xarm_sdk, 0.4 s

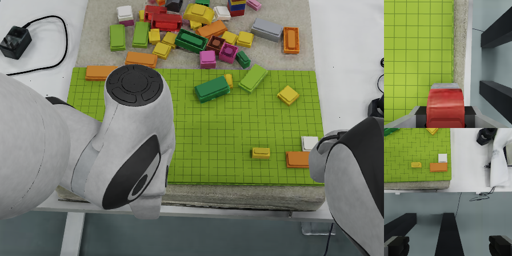R 325 -249 249, -3 1 -100, -1 -100 -1, 78. L 414 62 45, 0 0 -100, -100 -3 0, 31. Camera 120 -19 786, 46 2 -89, 4 -100 0
right.set_servo_cartesian([325.3, -249.3, 249.4, -179.7, 1.7, -0.4])
right.set_gripper_position(850)
left.set_servo_cartesian([414.4, 61.9, 45.4, -179.8, 0.1, -88.4])
left.set_gripper_position(341)

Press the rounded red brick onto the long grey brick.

left.set_servo_cartesian([415.9, 61.3, 38.9, -179.8, 0.2, -88.5])
left.set_gripper_position(0)
